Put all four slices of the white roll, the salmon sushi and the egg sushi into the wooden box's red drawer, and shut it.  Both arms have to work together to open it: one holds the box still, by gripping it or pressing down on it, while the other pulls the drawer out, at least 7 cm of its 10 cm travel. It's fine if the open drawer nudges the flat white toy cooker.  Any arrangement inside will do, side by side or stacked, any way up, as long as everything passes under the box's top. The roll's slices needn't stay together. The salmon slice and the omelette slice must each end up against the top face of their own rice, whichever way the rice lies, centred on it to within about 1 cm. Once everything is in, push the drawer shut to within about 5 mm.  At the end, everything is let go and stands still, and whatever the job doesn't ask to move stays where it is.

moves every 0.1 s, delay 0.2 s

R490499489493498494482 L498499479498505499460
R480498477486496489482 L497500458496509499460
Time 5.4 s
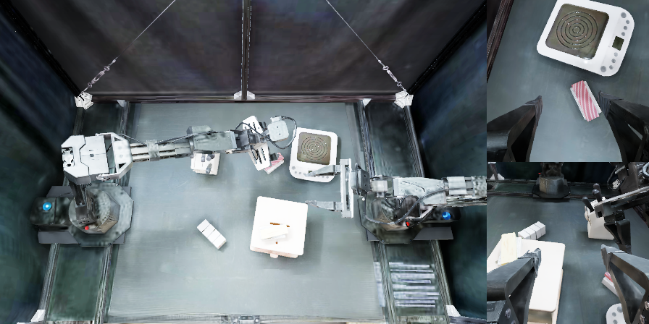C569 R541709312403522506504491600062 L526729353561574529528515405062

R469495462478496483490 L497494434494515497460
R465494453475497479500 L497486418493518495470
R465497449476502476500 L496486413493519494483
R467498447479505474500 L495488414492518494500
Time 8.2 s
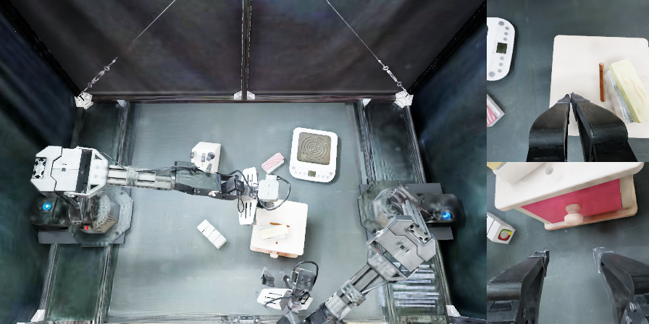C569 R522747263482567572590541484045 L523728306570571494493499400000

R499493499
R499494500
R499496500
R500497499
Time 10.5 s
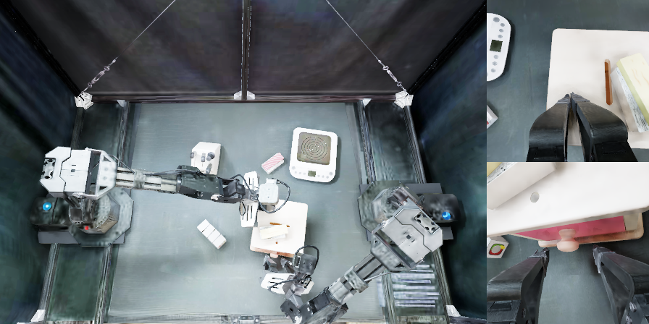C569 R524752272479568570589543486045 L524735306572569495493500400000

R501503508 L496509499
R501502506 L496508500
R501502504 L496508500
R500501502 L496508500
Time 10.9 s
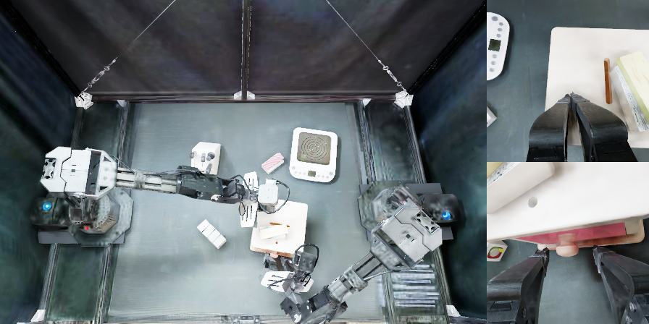C569 R524753274479567571589543486045 L524735305572569494493500400000

L496508500
L497508500
L497507500
L497508500
L497508500
L497507500
L497507499
L497507500
R500500500500499500460 L497508500
R501500499500499500460 L496508500
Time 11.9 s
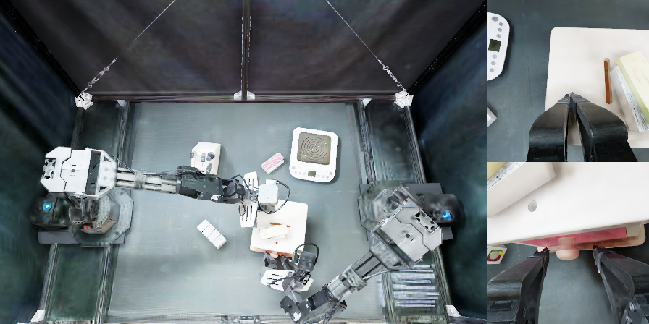C569 R524753274480567571589543485045 L524735305572569494492500400000

R500501499500499500470 L497507500
R502501499500500499479 L497508500
R502501499500500499479 L497508500
R502501499500500499479 L497508500
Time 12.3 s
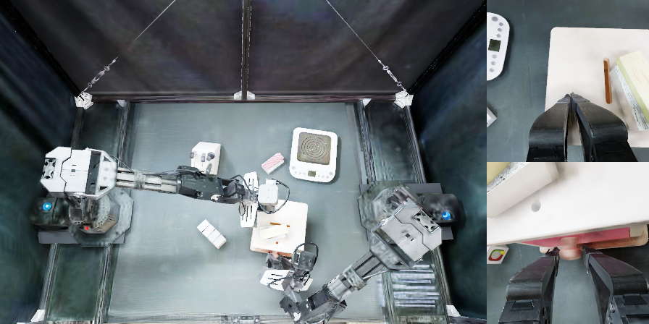C569 R523753275479567571589543486023 L524735305572569494492500400000

R499501483 L497508500
R496501469 L497508500
R493501456 L497508500
R491501449 L497506500
R491501450 L497507500
R493501453 L497507500
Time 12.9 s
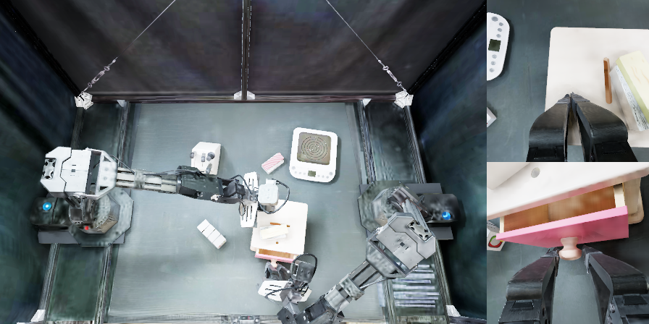C569 R522753266481567571589542484023 L524735305572569494493499400000

R494501462 L497506500
R495501469 L498506500
R497501480 L497507499
R499501488 L497507500
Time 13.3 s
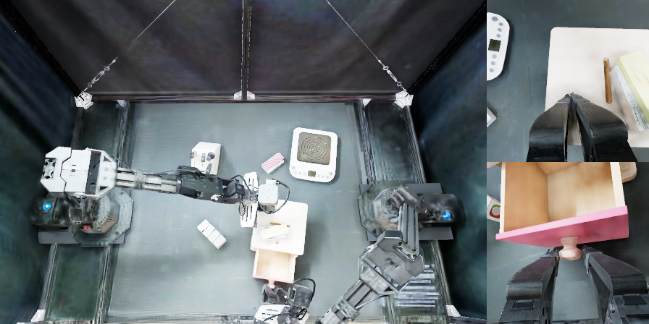C569 R520753252481567571589542484023 L524735305572569494493499400000

R499501493 L497507500
R499501493 L497506500
R499501494 L497507500
R500501494 L497507500
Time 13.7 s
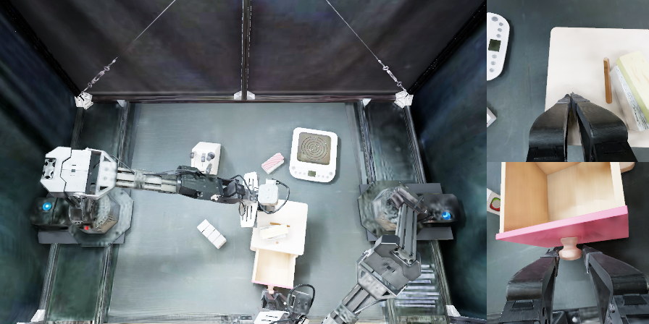C569 R519753250481567571589542484023 L524735305572569494493499400000

R500501495 L498506500
R500501497 L497506500
R500501497 L497506500
R500500497 L497507500
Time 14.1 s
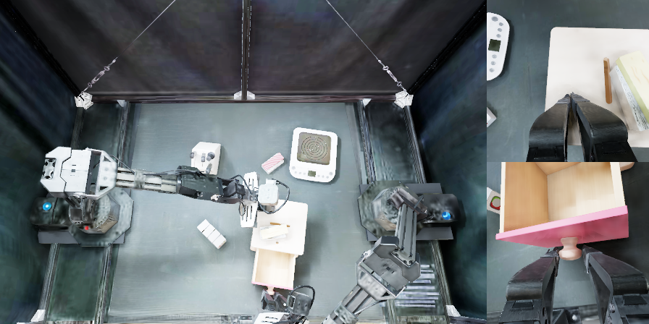C569 R519753249481567571589542484023 L524735305572569494493499400000

R500500497 L497507500
L497507500
L497507500
R501501499500500500525 L489492500
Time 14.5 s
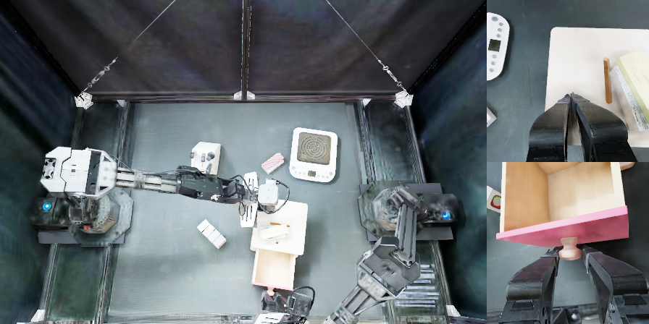C569 R519753249480567571589542485023 L524735305572569494493499400000

R500501499500500500525 L480477500
R500485492500497498520 L458468501
R499468490500496496500 L444459502
R503459492503485485500 L435456502499499497500
R509457495506473475500 L432458502499499497500
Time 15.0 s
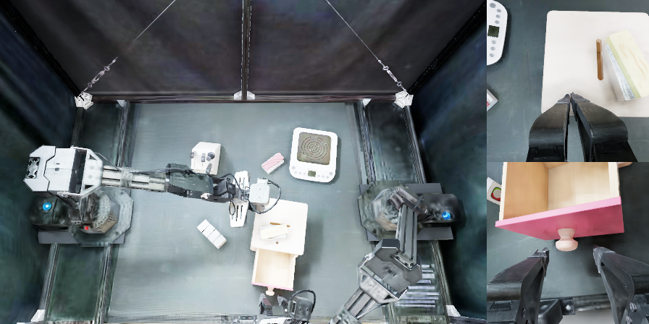C569 R520751246478567571591540490046 L514731305568573494492499400000

R510456500506466471500 L432460503
R510456506507465471500 L431463505
R508462518501466472500 L431464506
R505466527495469473500 L431466505
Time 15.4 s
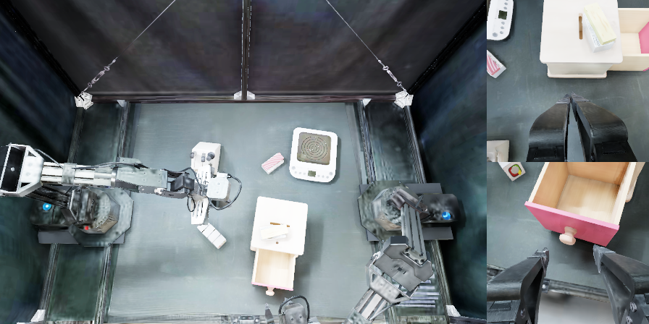C569 R523740242475569568596507528046 L490718304570571493491499400000

R501471540489470475500 L432468506
R497475552486472476500 L434469506
R494478558484471479500 L445476505
R495481559484471481500 L455481504
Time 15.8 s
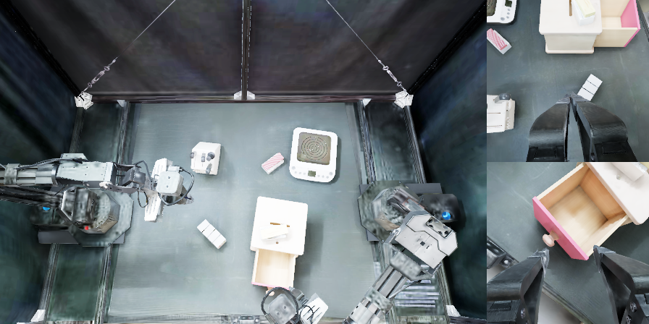C569 R526730248473580553569478569046 L465706304571570492490499400000

R496482557483469483500 L475489503
R497483555483468485500 L490495503
R498484554482468488500 L500498503
R498485553482469490500 L502499503
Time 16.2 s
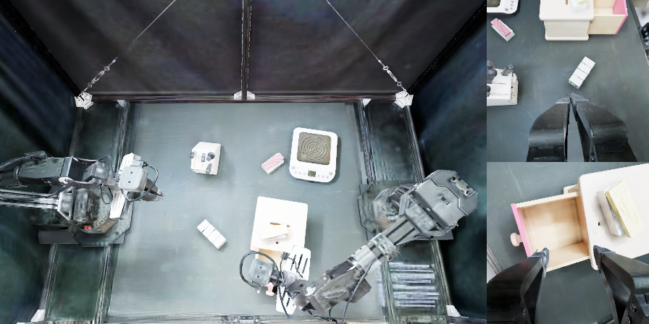C569 R524724266479594527525478594046 L450700304571570492490499401000

R499487545484475493500 L503498503
R499489538486481496500 L503498502
R501493522491491498500 L503498502
R501496511494499499500 L502498501
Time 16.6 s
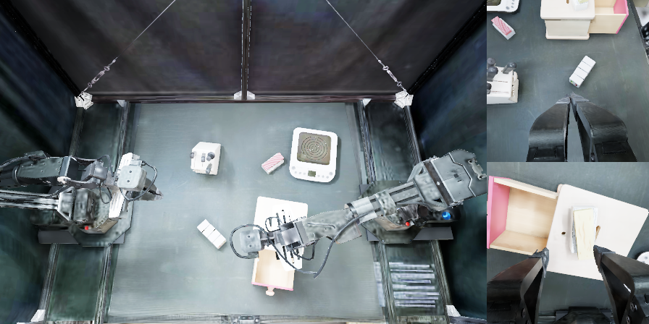C569 R523719282486599503482495598046 L450700305571570493491499400000

R501498504497502500500 L501498500
R501499504498503500500 L501498500
R501498504498503500500 L501498500
R501499504498503500500
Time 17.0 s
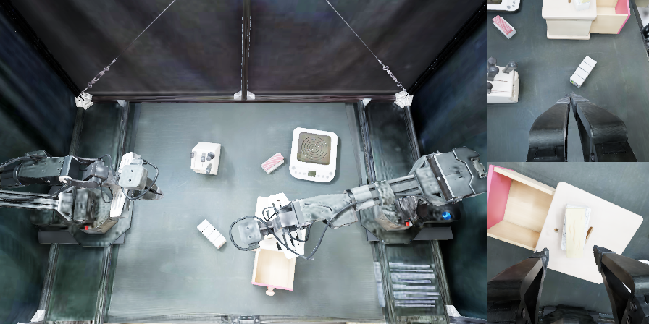C569 R523718285487599497474500597046 L450700305570571493492499400000

R500499505499503500500
R500500504
R500500503
hold
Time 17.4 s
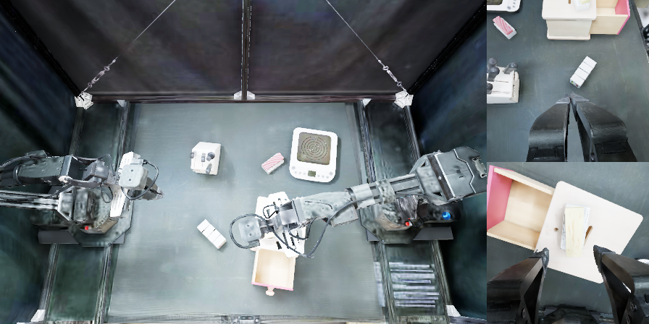C569 R523717285487599496476501597046 L450699305571571493492499400000

hold
hold
hold
R500516503500501500500
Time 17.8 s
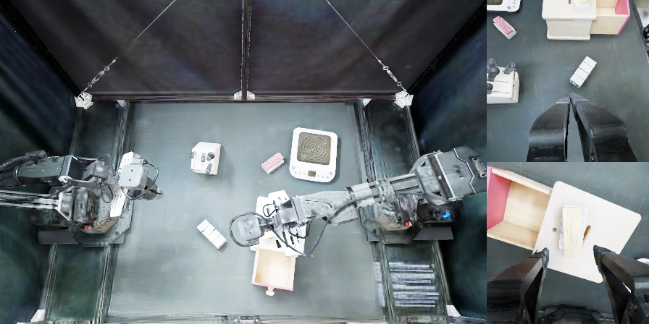C569 R523717286487599496476501597046 L451699305571571493492499400000

R500533505500502501500
R499537505
R498535502
R498523501
R498513500
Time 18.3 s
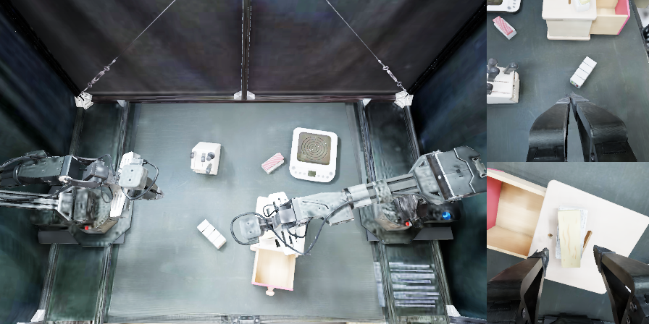C569 R523726287486599496478501598046 L451699305571570493492499400000

R499507500
R499506500
R499506500
R499505500
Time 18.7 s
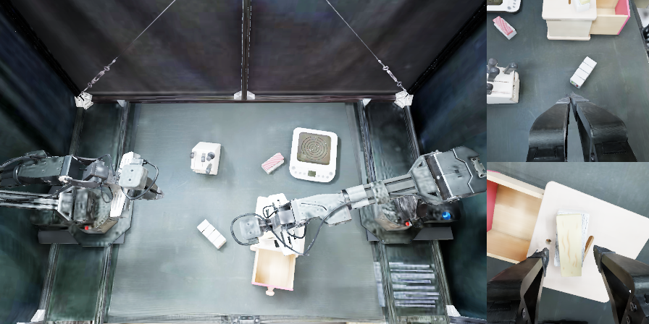C569 R523729287485599496478501598046 L451699305571570493492499400000

R500504500
R500503500
hold
hold
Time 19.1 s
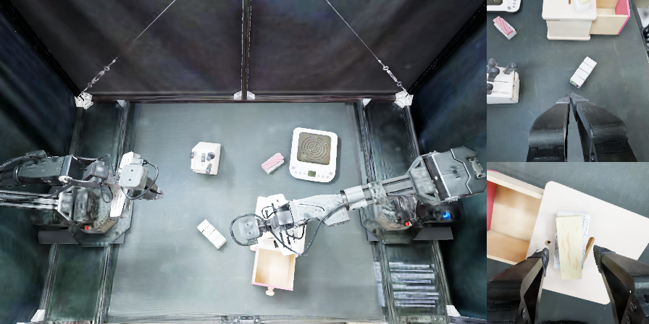C569 R523730287486599496478501598046 L451699305571570493492499400000

hold
hold
R500500500500500499460
R500500500500500500460
R500499500500500500468
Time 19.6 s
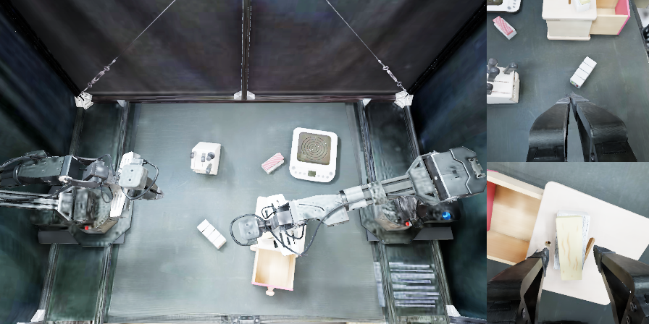C569 R523731287487599496478501598039 L451699305571570493492499400000

R499499500500500500477
R499499500500500500477
R500499500500500500477
R500488496499507499490
R500479493499514497490
R499481485499528494490
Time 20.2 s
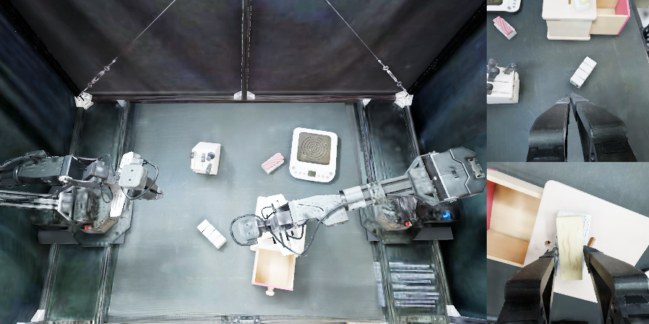C569 R523731287487599496480501598024 L451699305571570493492499400000

R500489478500539492490
R501496473501545491490
R501498472503546491490
R501498472504547491490
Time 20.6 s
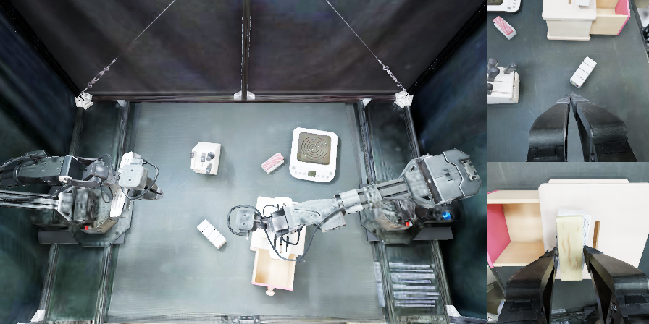C569 R523727283495600499521502598024 L451699305571570493492499400000

R501498473506547492490
R502498473508547493490
R502498472509547493490
R502498473511546493490
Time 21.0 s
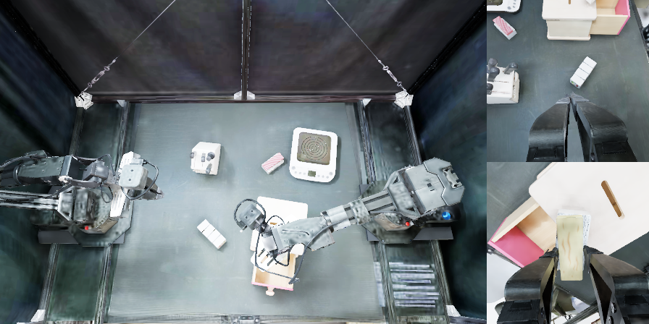C569 R524727275508600504575491566024 L451699305571570493492499400000

R503498474512544494490
R503497477511537495490
R503497480509530496490
R502497487505516498490
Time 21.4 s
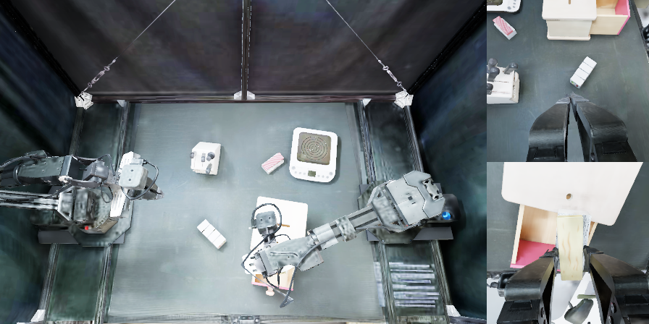C569 R525728267521597509597478511024 L451699305571570493492499400000

R501496493502506500490
R501496496
R501496497
R501496497
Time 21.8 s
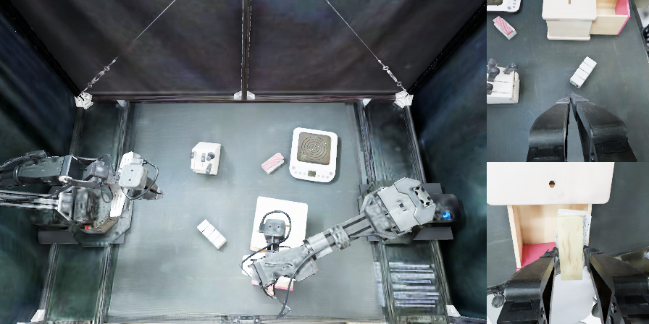C569 R525728264525596511596476489024 L451699305571570493492499400000

R501496497
R501497497
R501498498
hold
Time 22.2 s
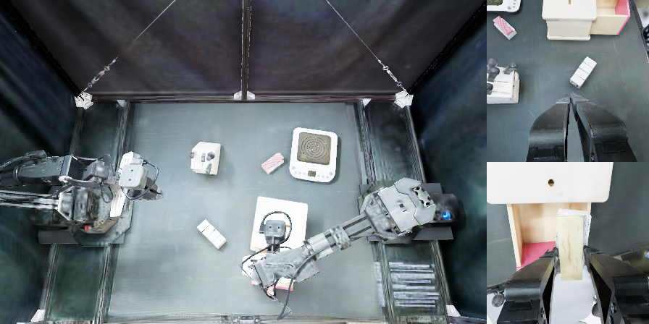C569 R526727263525596511596476489024 L451699305571570493492499400000

hold
R499498501
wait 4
R502518501
R503537500500499500490
R505548501
R506548501
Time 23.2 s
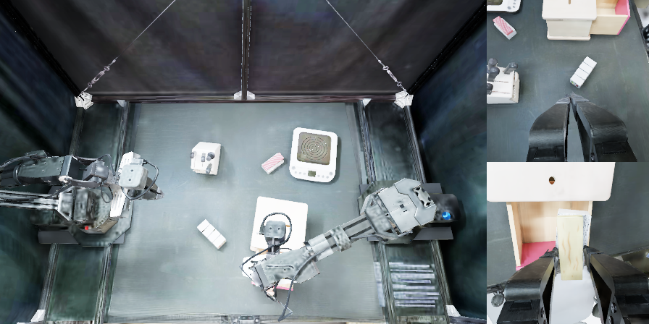C569 R525730263524596511597477490024 L451699305571570493492499400000

R506548500
R507547499
R506539500
R506532500
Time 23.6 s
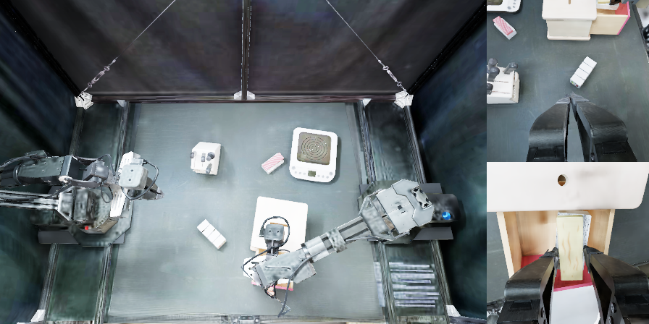C569 R526743263523597510597478490024 L451699305571570493492499400000

R506521501
R505514501
R506510501
R505509501
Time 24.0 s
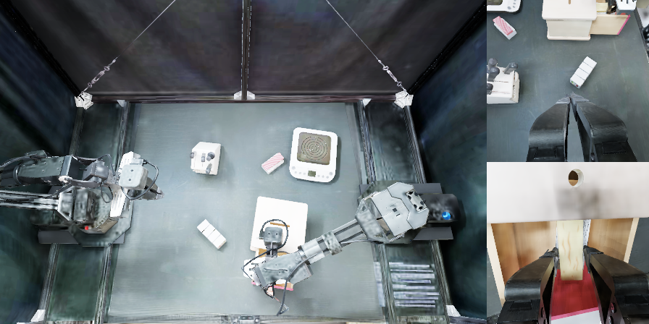C569 R526751263523597510597478490024 L451699305571570493492499400000

R506509501
R506509501
R504506500
R502504500
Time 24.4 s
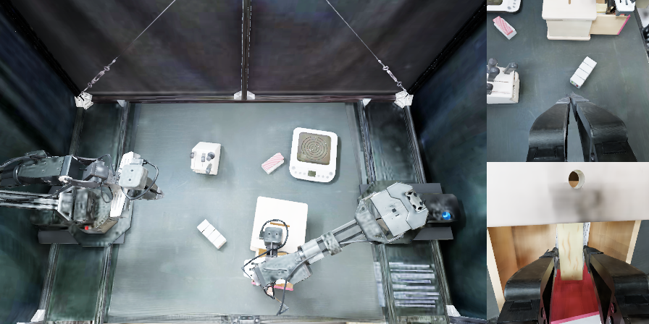C569 R526752263524597511597478490024 L451699305571570493492499400000

R502502500
hold
hold
hold
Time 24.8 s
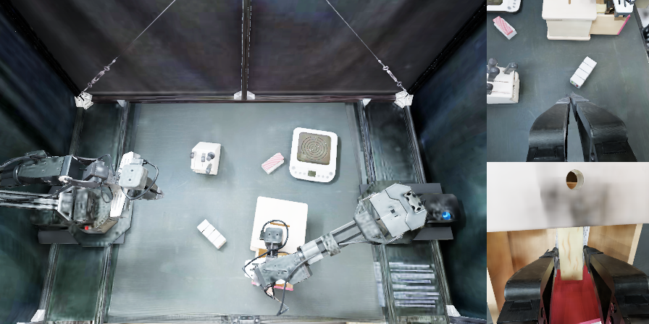C569 R527753263525596511597476490024 L451699305571570493492499400000

hold
R499499499500500500514
R500500500500500500506
hold
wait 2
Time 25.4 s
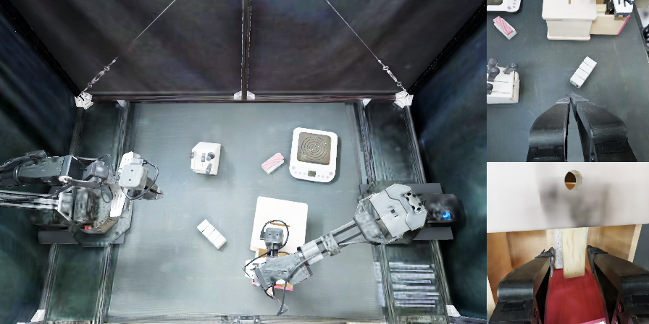C569 R527753263525596511597476490031 L451699305571570493492499400000

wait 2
R499487500
R498474500
R493455502
R488442506499501502500
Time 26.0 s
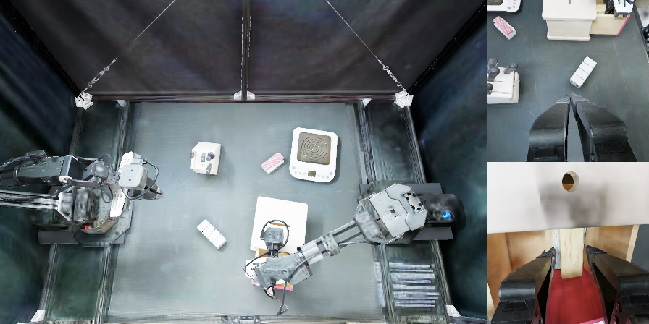C569 R528753263526596512596475490030 L451699305571570493492499400000

R490446530501509505500
R494455555503516507500
R495470576503521508500
R499484584504522507500
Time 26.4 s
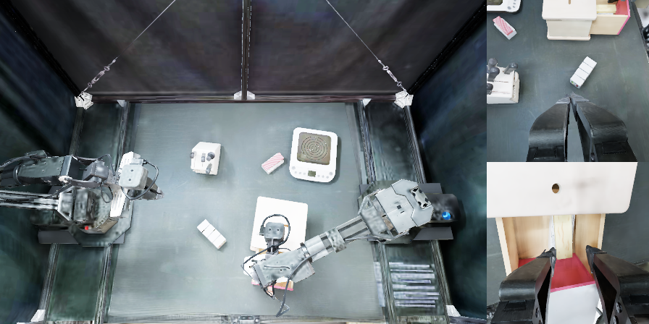C569 R526738267525596512596476487030 L451699305571570493492499400000

R501493585504523507500
R502495583504522507500
R503496584504522506500
R504497583504522506500
